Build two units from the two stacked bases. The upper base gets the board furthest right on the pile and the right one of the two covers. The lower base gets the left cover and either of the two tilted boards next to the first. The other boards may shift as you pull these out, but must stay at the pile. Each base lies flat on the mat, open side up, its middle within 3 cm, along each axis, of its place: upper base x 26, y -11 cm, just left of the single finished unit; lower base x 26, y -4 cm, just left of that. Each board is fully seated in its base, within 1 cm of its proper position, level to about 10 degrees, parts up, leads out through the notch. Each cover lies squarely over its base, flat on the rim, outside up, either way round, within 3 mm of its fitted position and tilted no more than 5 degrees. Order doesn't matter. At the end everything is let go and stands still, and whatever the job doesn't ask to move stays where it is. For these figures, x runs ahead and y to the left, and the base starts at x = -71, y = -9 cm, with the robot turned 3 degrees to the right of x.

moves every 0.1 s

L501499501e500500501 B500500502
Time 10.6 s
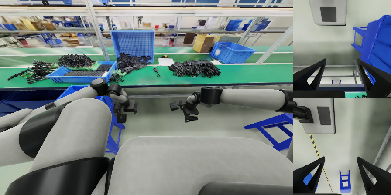C547 R561617319501600501501499600089e616529266 L471614321501600501400501500089e411557261

R498499501 L506495504501498498500e501499503
R498499501 L513491507500497496500e502498506
L520485512501495494500e503496511
L527480516501494492500e505495514
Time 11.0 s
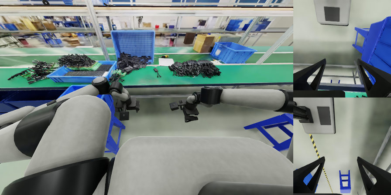C547 R561617319501600501501499600089e616529266 L476612324505600500400505494089e411556264

L532475518502493491500e506492517
L537472519502493491500e508489520
L541469519502493491500e509486523
L545467517501493491500e511483525
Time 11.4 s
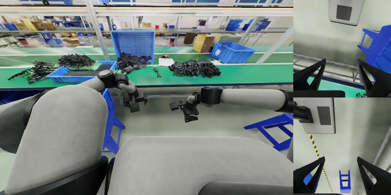C547 R561617319501600501501499600089e616529266 L490603329516599501403516483089e414551271

L547465515501494492500e513479526
L547466512502494494500e515475526
L546469508502494496500e517471525
L544473504502495499500e519467524
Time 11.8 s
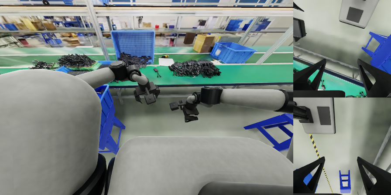C547 R561617319501600501501499600089e616529266 L507593332522597502406522474089e420541280

L540478502503495501500e521464522
L534482500505494503500e523461518
L526488499505494506500e524459514
L518493500506494509500e526458511
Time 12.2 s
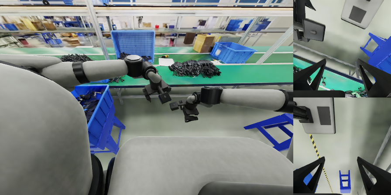C547 R561617319501600501501499600089e616529266 L517589331515599508408517465089e429527286

L510496503508493510500e527458507
L502498505510493511500e526459502
L494499508511492512500e526461499
L488499511512492512500e525463496
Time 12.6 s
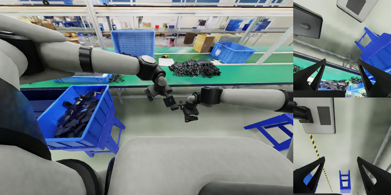C547 R561617319501600501501499600089e616529266 L516591333497598520411506455089e438512287

L484497512513493512500e523467494
L481495513512494511500e521471492
L481493513511495510500e518475492
L483492512510496508500e515481493
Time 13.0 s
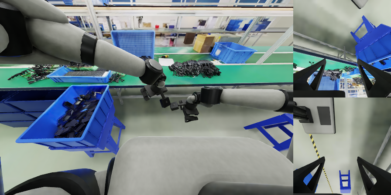C547 R561617319501600501501499600089e616529266 L507590338480592533415500447089e445501284

L488493509508497506500e511486494
L494495506505499503500e508491497
L500497503e504496499
L502499501
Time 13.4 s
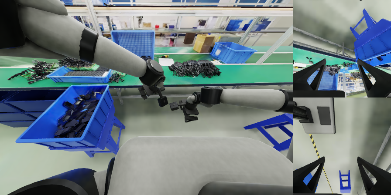C547 R561617319501600501501499600089e616529266 L504588340476589538416500446089e448498283

L502500500
L502500500
L502500499
L502500499
L502500499
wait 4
R503497500500496500500
R506494501500493500500
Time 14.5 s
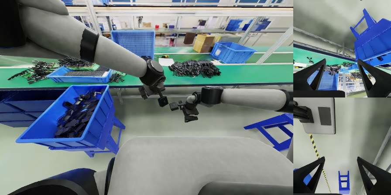C547 R561616320500600501497499600089e616528265 L504588340476589538416500446089e448498283

R514488504501489499500
R517485504500486499500
R521483504500484498500e498470479
R523483505501483498500e497472479
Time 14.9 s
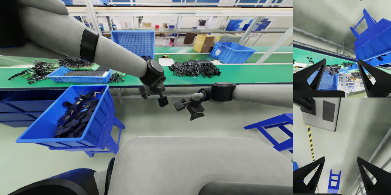C547 R566612319499600500475500597089e616520259 L504588340476589538416500446089e448498283

R523480507502483499500
R522479509502483499500
R524481506501483498500
R523482505500482498500
